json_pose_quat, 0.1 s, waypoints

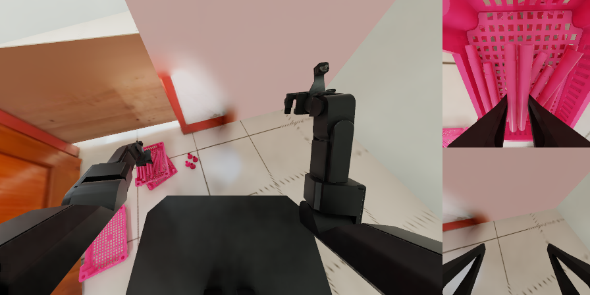R 607 -273 456, 83 -9 -55, -2 -99 14, 99. L 514 463 69, 0 -1 -100, 36 -93 1, 31. Base. Camera 220 25 769, 50 0 -87, 0 -100 0
{"right": {"position": [0.607, -0.273, 0.456], "rotation": [0.064, 0.880, 0.025, 0.471], "gripper": 0.099}, "left": {"position": [0.514, 0.463, 0.069], "rotation": [0.004, 0.984, 0.181, 0.001], "gripper": 0.031}, "base": [0.000, 0.000, 0.000]}

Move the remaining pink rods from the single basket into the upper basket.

{"right": {"position": [0.607, -0.274, 0.456], "rotation": [0.065, 0.880, 0.024, 0.471]}, "left": {"position": [0.514, 0.464, 0.065], "rotation": [0.003, 0.984, 0.180, 0.000], "gripper": 0.043}, "base": [0.000, 0.000, 0.001]}
